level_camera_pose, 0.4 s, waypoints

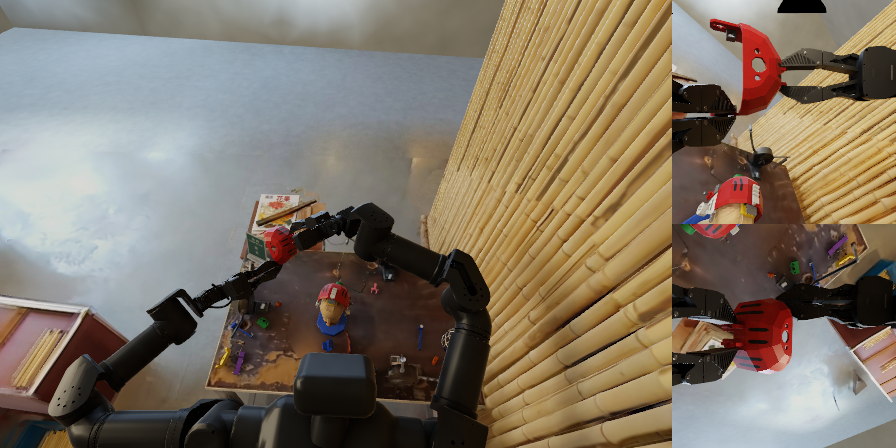R -112 822 662, -56 75 34, -44 -62 65, 32. L -177 905 600, 71 20 67, 44 62 -65, 4. Camera 1261, 2 75 66, 100 -2 0
R472706415444575534456438565032 L456726400571520567544562435004

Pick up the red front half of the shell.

R472706415444575534456438565000 L456726400571520567544562435017
